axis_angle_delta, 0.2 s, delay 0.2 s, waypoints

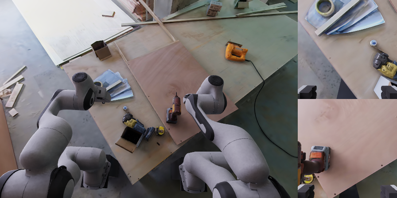R 339 -312 332, 4 -1 -100, 0 -100 1, 78. L 338 319 313, 3 0 -100, -1 -100 -1, 78. Camera -93 -6 1224, 45 0 -89, 3 -100 2

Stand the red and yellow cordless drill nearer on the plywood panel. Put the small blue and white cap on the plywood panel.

right position: 1.0 5.7 0.7; rotation: 0.76 0.60 -0.25 1.2; gripper: 7.8
left position: 2.0 -3.4 -6.0; rotation: -0.37 0.82 0.44 1.3; gripper: 6.8
